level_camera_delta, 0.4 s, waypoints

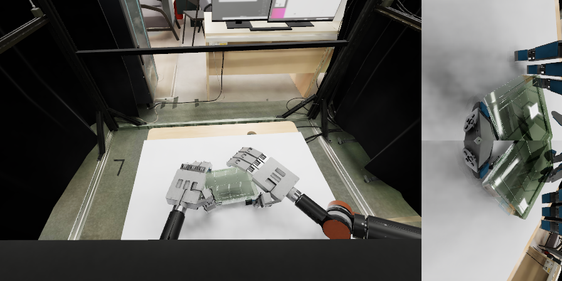R 152 667 315, -3 98 18, 18 19 -97, 139, tips -100 -35 149, -163 -199 128, -134 -217 126, -104 -235 124. L -28 670 286, 7 100 -3, -31 5 95, 102, tips -101 39 146, -145 187 137, -107 188 140, -54 161 136. Base. Head 0 50. Camera 701, -1 77 64, 100 1 0

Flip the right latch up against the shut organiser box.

R502486492500500501502t500501500i501501501m501502501r500501500 L500500501501501500493t500501500i499501499m500500500r500500500 B500500500 E500499
